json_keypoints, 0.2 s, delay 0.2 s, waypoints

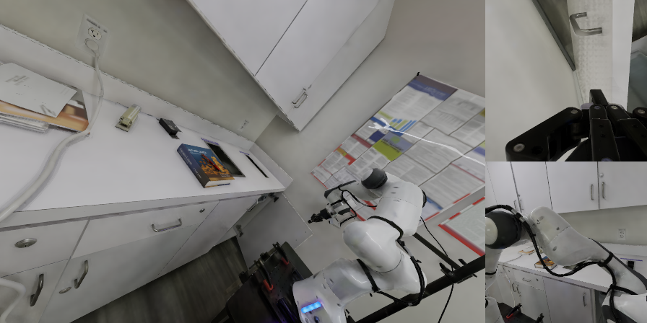R 168 -650 -27, 21 -5 -98, 49 87 6, 0. Camera 241 692 356, 46 -84 -29, -59 -53 60
{"arm": {"points": [143.0, -643.0, 90.5, 163.3, -658.4, -27.2, 173.2, -640.8, -26.1]}}

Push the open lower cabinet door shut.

{"arm": {"points": [148.4, -637.4, 40.7, 166.9, -654.9, -77.0, 176.9, -637.5, -76.3]}}
